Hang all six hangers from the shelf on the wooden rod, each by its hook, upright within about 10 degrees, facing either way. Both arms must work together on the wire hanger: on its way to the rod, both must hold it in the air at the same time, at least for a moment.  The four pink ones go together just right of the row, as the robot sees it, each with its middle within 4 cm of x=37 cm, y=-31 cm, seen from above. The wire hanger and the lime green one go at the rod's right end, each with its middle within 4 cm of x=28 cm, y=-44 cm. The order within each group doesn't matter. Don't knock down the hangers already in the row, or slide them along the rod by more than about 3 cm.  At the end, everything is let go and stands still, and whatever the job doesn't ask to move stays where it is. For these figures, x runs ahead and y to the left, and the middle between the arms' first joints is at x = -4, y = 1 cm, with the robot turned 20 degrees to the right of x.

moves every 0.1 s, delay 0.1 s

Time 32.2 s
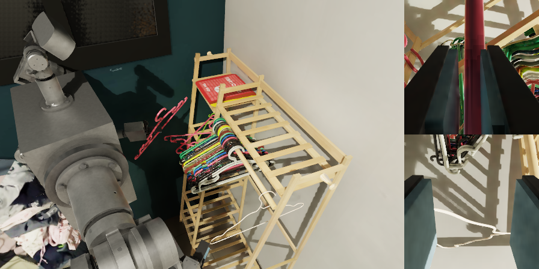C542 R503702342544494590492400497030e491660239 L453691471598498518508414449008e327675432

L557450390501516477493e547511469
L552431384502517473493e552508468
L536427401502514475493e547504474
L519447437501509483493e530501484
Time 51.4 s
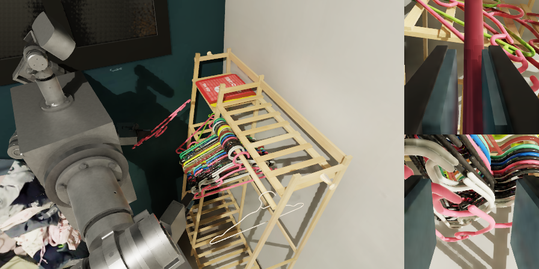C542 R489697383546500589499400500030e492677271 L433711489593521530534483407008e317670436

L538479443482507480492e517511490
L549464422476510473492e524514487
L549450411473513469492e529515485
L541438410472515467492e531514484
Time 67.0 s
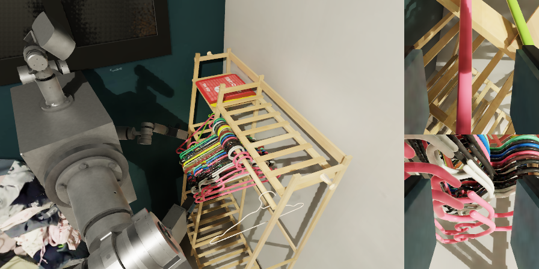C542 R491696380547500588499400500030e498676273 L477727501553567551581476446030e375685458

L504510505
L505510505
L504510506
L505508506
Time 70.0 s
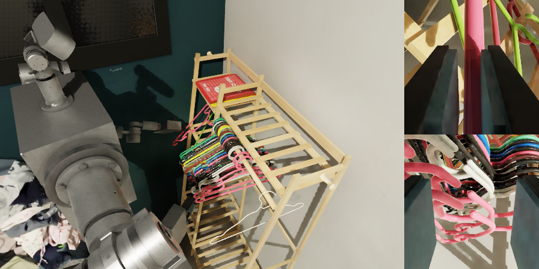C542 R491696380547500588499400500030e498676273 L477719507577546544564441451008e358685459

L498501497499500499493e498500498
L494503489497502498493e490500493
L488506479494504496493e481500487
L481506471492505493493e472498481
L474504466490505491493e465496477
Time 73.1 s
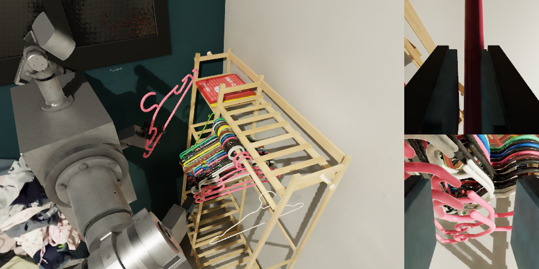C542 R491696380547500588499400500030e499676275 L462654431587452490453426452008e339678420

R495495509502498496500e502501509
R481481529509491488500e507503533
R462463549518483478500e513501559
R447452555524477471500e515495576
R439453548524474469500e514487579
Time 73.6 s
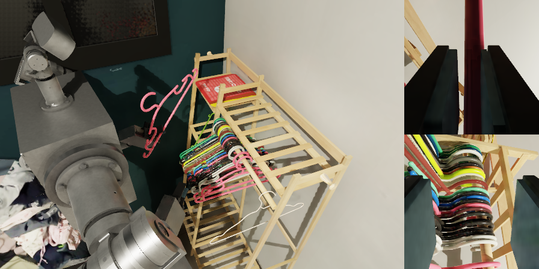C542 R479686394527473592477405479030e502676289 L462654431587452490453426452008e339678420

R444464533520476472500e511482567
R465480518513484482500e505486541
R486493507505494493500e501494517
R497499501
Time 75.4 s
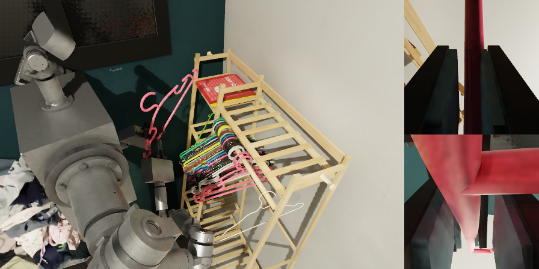C542 R455663425487445583462426445007e500667328 L462654430587451490453426453008e339678420

R500500500500500500494
R500500500500500500494
R501500500500500500494
L500500500500500500535
L500500500500500500535
L500500500500500500524
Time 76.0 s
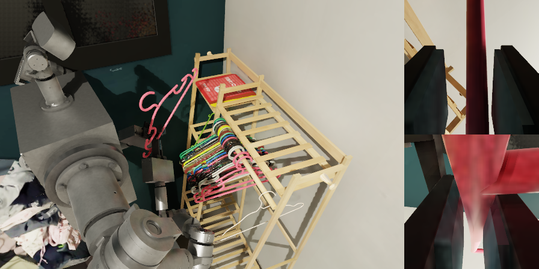C542 R455663425487445583462426445007e500667328 L462654430587451490453426452027e339678420

L500500500500500500505
hold
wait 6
R502508492499501500494e500504494
R509530470496503503494e500513476
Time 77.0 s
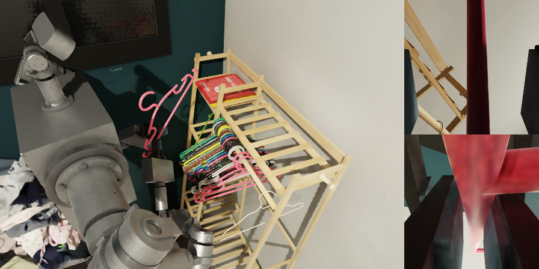C542 R455663425487445583461426445008e500668326 L462654430587451490453426452042e339678420

R515555440493506506494e497523454
R514571412490507508494e493527436
R508574389487508510494e489525422
R501564375485508511494e485517415
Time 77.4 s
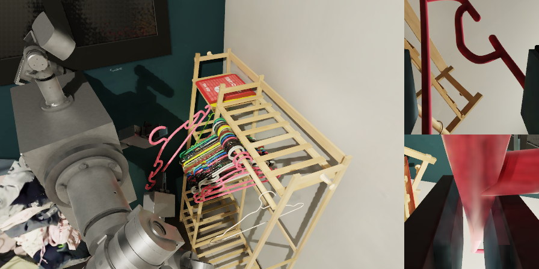C542 R461687395500454589464417457008e498675306 L462654430587451490453426452042e339678420

R494549369484507511494e484507413
R491530382485506510494e485498425
R492516405487505508494e488493441
R494506441492503505494e492493464
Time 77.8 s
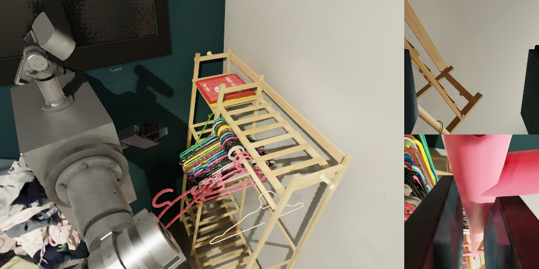C542 R458704343515474596475406479008e492679274 L462654430587451490453426452042e339678420

R498503478497501501494e497497486
R499501496
hold
hold
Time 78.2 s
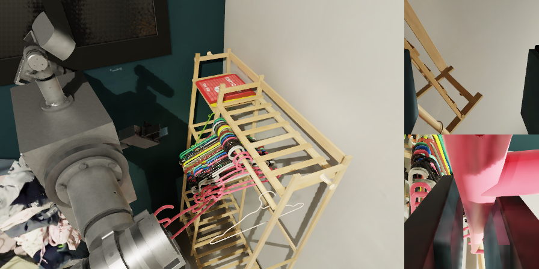C542 R457705333518479596477404484008e490677267 L462654430587451490453426452042e339678420

hold
R510505513499501499494e505500506
R537517547498505497494e514501521
R572523583498511496494e522501539
R597515601500514498494e528498549
R607500602502516502494e529493552
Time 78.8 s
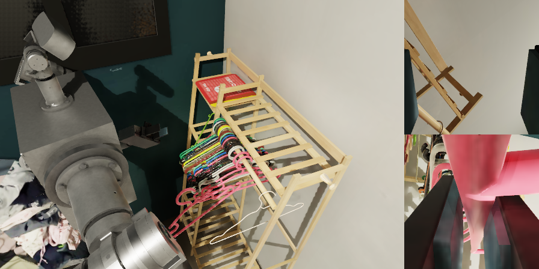C542 R479713358527483595473404490008e496677277 L462654430587451490453426452042e339678420

R595487582503515505494e525490543
R559486550502509505494e516492527
R523492520501503502494e507496511
R503498503
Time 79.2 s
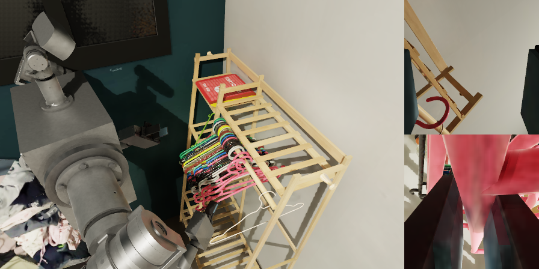C542 R512710387545482588476403492008e505674292 L462654430587451490453426452042e339678420

hold
hold
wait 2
R504502505
R508503509501501499494
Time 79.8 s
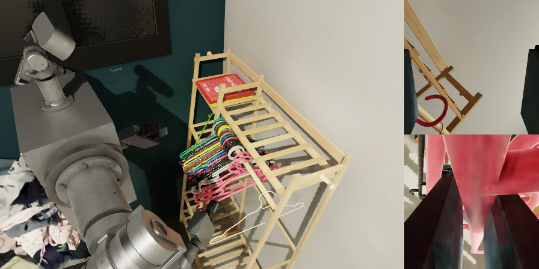C542 R513710387544482588477403492008e505674293 L462654430587451490453426452042e339678420

R508503510
R506503511500500501494
R507503512
R504501507500500501494
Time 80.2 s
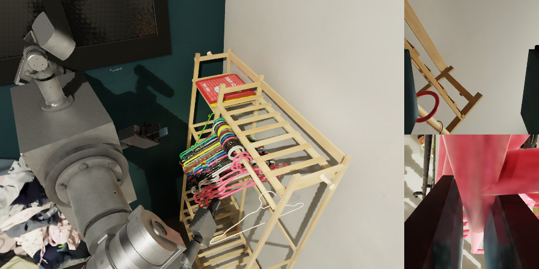C542 R515712391545482588477403492008e504675296 L462654430587451490453426452042e339678420

R500501504499500504494
R498502504498500506494
R495501502497500507494
R493500499497500508494
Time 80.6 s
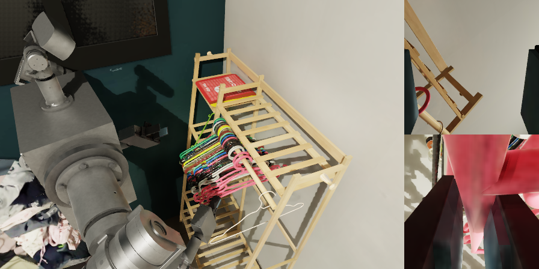C542 R515713394546487588484402494008e505674297 L462654430587451490453426452042e339678420

R493500497497500507494
R493501497497500507494
R495502498498500507494
R496503498498500506494
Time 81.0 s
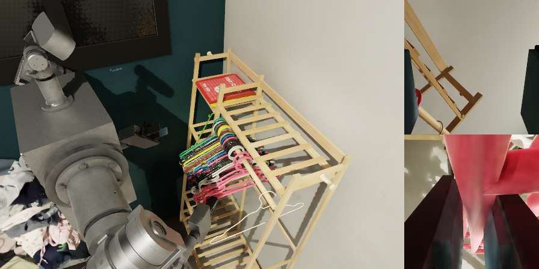C542 R512713393547496588495400498008e508673293 L462654430587451490453426452042e339678420

R498502499499500503524
R500500500500500500524
R500500500500500500516
hold
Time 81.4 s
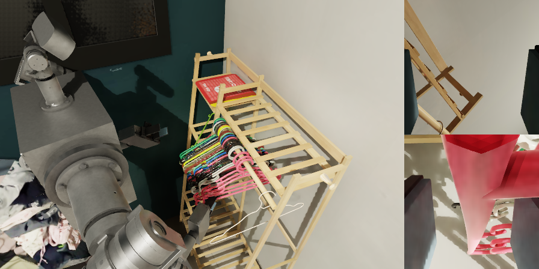C542 R511714393547499588499400500030e508673292 L462654430587451490453426452042e339678420

hold
hold
R498500494
R495500489
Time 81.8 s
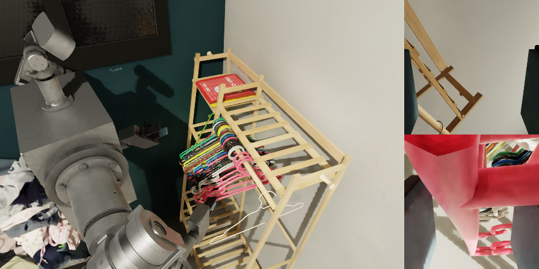C542 R511713392547499588499400499030e508673292 L462654430587451490453426452042e339678420

R496500491
R496500491
R495498488
R496499490
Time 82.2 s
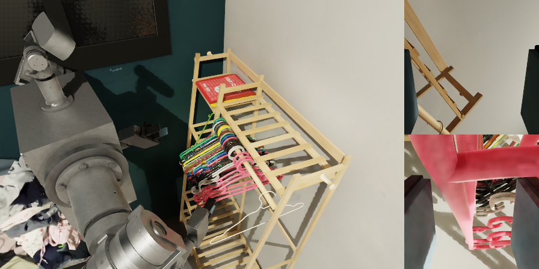C542 R510713388547499588498400499030e508673289 L462654430587451490453426452042e339678420

R489490489
R481480485
R476476483
R472473482
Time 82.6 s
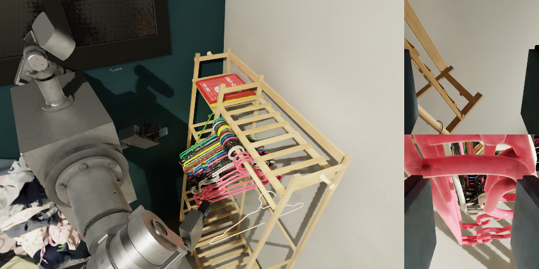C542 R502705382547499588498400500030e508673283 L462654430587451490453426452042e339678420

R473475485
R476477487
R486488493
R496498498
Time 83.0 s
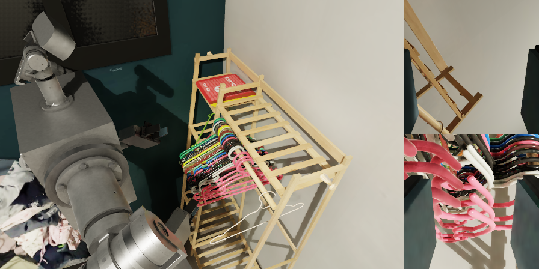C542 R493696377547499588498400499030e506673278 L462654430587451490453426452042e339678420

hold
hold
L501501502e501500499
L506505507500498502500e503501500
L513510514501495505500e505502502
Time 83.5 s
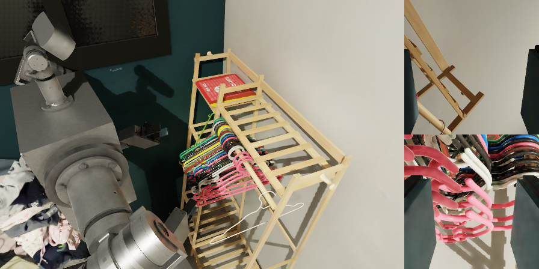C542 R492696376547499588499400499030e505673278 L463655431587452490454425452042e340678421

L518514520503494507500e508504504
L522518527503492509500e512505506
L524522532503491510500e514506507
L525525538504490512500e517506508
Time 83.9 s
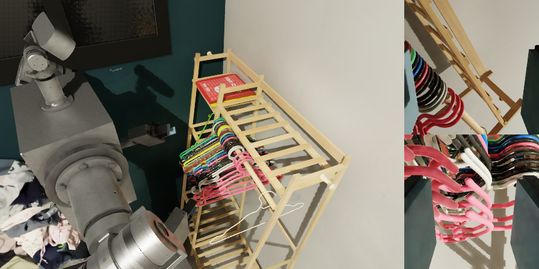C542 R492696376547499588499400499030e505673278 L471662441593464498469422445042e344680423

L526527543504489514500e519506509
L525529546503488515500e520506510
L522530549503488515500e522506511
L519530550502488516500e523505511
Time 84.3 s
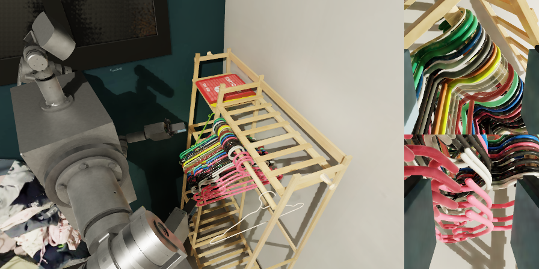C542 R492696376547499588499400499030e505673278 L482676460598485514497422438042e352682426

L516530550502488517500e524504511
L512529547501490516500e524503512
L508528546500490516500e524503512
L505525541499491516500e524501511
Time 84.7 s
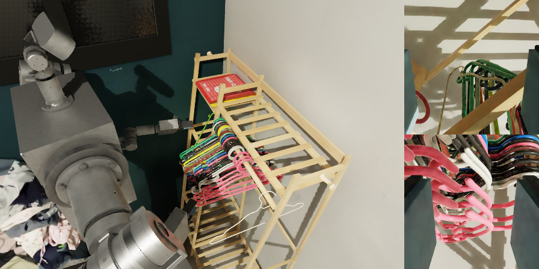C542 R492696376547499588499400499030e505673278 L488690482595510530528426439042e362684431

L503524537498492516500e524501511
L500522532498493515500e522500510
L498519527498494513500e520499509
L497517522497495512500e518499509
